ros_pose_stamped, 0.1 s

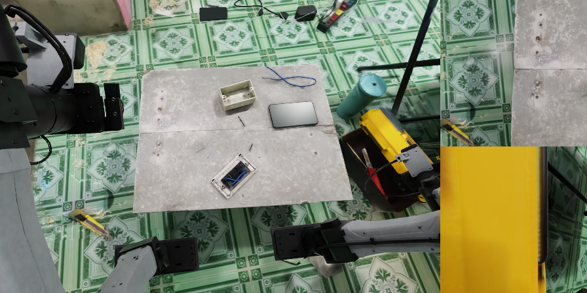R 165 -592 -20, 47 -54 -70, 28 -65 70, 98. L 277 249 297, 46 0 -89, -2 -100 -1, 98. Camera 79 64 668, 29 -7 -95, -10 -99 4
right_pose: {position: {x: 0.1648, y: -0.5919, z: -0.0203}, orientation: {x: 0.892, y: 0.227, z: 0.176, w: 0.348}}
right_gripper: {position: 0.0982}
left_pose: {position: {x: 0.2767, y: 0.2495, z: 0.2975}, orientation: {x: -0.971, y: 0.009, z: -0.239, w: 0.004}}
left_gripper: {position: 0.0982}

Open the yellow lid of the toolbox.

right_pose: {position: {x: 0.1839, y: -0.6366, z: 0.0281}, orientation: {x: 0.898, y: 0.210, z: 0.164, w: 0.349}}
right_gripper: {position: 0.0979}
left_pose: {position: {x: 0.2767, y: 0.2495, z: 0.2977}, orientation: {x: -0.971, y: 0.010, z: -0.239, w: 0.004}}
